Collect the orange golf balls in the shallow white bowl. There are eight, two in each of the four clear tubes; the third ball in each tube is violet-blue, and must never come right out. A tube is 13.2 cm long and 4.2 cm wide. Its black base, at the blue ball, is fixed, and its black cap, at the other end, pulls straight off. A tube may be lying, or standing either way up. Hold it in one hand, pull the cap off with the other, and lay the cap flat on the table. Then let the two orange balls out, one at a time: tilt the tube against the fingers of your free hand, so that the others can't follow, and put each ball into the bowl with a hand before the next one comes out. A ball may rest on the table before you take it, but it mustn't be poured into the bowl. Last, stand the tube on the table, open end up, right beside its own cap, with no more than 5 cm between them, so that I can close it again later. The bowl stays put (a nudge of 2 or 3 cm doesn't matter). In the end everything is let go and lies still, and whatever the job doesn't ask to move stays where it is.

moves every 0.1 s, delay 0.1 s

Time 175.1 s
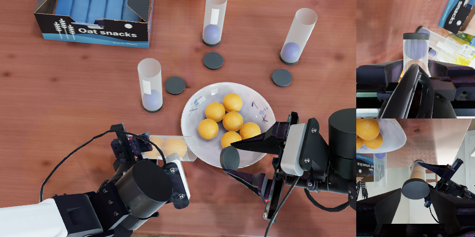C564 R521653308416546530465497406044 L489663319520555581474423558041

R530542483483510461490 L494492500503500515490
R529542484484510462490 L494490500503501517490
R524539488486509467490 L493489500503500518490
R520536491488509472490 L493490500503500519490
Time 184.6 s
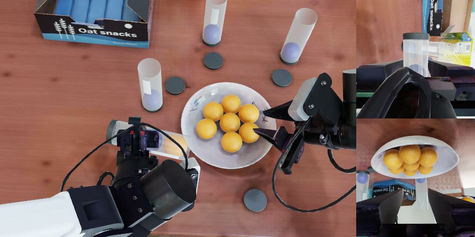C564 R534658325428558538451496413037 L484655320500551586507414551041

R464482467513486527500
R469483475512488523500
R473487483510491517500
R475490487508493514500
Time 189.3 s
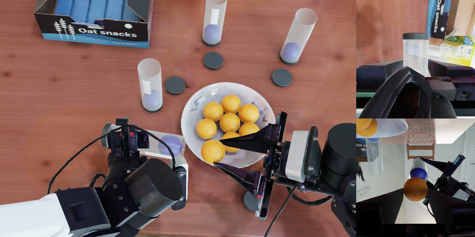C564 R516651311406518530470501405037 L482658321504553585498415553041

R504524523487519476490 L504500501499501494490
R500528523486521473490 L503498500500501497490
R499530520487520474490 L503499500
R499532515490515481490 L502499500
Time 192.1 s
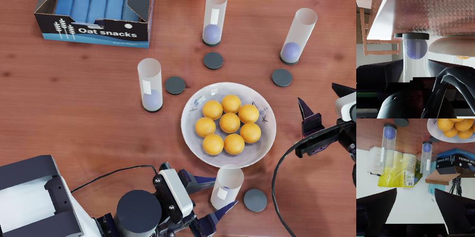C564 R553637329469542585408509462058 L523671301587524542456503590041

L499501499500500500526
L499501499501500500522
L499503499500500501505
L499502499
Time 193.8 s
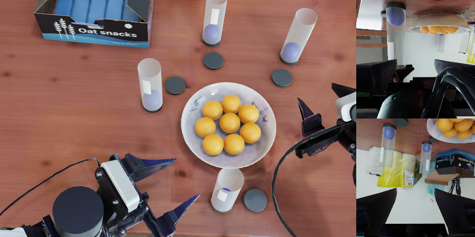C564 R553637329469543585408509462058 L500653306579522557441502581065

L451476549497477503500
L455477547497478502500
L459479543497480501500
L468484535498485501500
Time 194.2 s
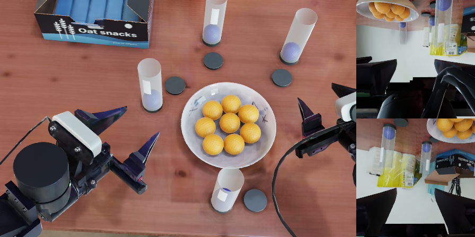C564 R553637329469543585408509462058 L483643325559524577421501561065

L474485529499490500500
L483490518499495500500
L491493511
L498497504
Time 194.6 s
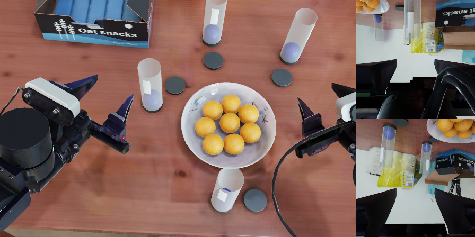C564 R553637329469543585408509462058 L475639334550526582415501552065

L500498502
hold
hold
L501498500
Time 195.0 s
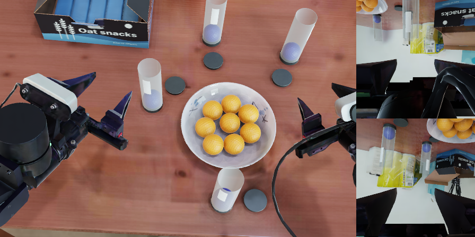C564 R553637329469543585408509462058 L475639334551526582415501552065

L501498500
hold
hold
hold
hold
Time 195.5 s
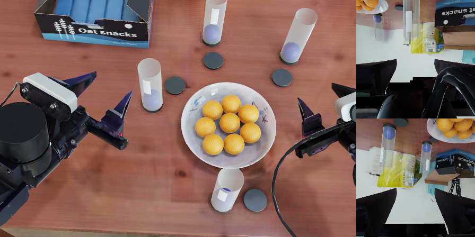C564 R553637329469543585408509462058 L476639334551526582415502553065

hold
hold
hold
hold
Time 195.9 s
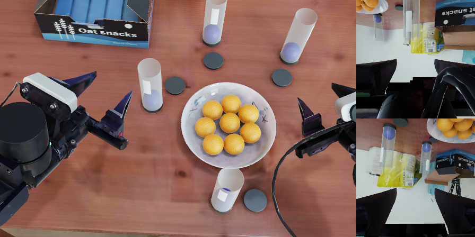C564 R553637329469543585408509462058 L476639334551526582415502553065

hold
hold
hold
hold
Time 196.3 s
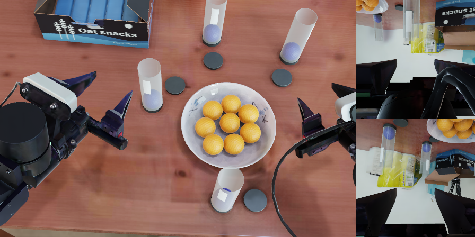C564 R553637329469543585408509462058 L476638334551526582415502553065

hold
hold
hold
hold
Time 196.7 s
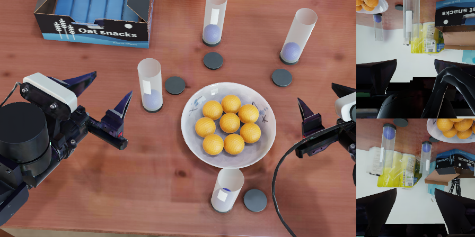C564 R553637329469543585408509462058 L476638334551526582415502553065

done
